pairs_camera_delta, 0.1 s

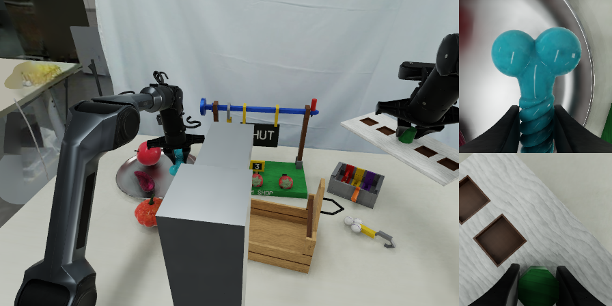R 382 -46 610, 15 45 88, 96 16 -24, 26. L -151 20 867, 2 74 68, 99 -9 8, 25. Camera 566, 0 -83 -56

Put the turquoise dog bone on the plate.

R: grip=-13 | L: position x=-11 y=+17 z=+26 rotation rx=+1.3 ry=-1.0 rz=+1.7 grip=-13
